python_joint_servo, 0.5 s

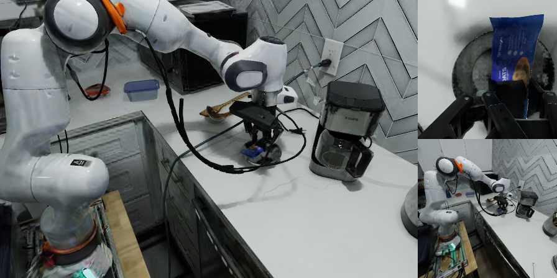R joints 59 20 -62 -114 23 124 -34, 590 16 54, 1 1 -100, -32 95 1, 41. Camera 112 -554 602, 37 73 -58, 88 -47 -2
arm.servo_j([1.025, 0.355, -1.078, -1.992, 0.402, 2.167, -0.586])
arm.gripper.move(0.041)

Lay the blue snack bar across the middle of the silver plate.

arm.servo_j([0.984, 0.398, -1.050, -1.956, 0.419, 2.148, -0.581])
arm.gripper.move(0.001)
